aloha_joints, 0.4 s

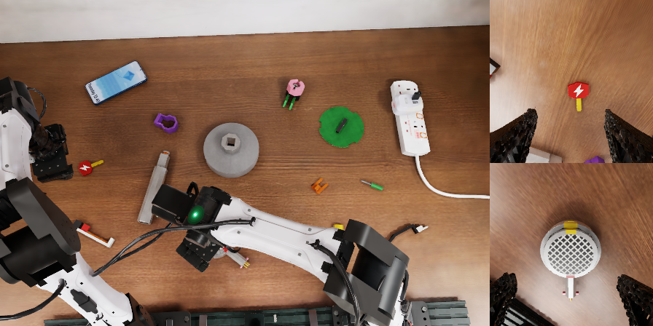R joints 62 113 87 -61 1 13, 180 94 80, 4 5 -100, 76 -65 0, 93. L joints 25 117 95 -65 -2 -81, 359 427 94, 2 5 -100, 96 28 4, 67. Camera 33 24 906, 35 0 -94, -4 -100 -1
[0.432, 2.047, 1.660, -1.138, -0.032, -1.421, 0.72, 1.089, 1.979, 1.522, -1.063, 0.013, 0.225, 0.99]

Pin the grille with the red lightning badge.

[0.403, 2.146, 1.752, -1.174, 0.007, -1.523, 0.72, 1.089, 1.979, 1.520, -1.063, 0.013, 0.225, 0.99]
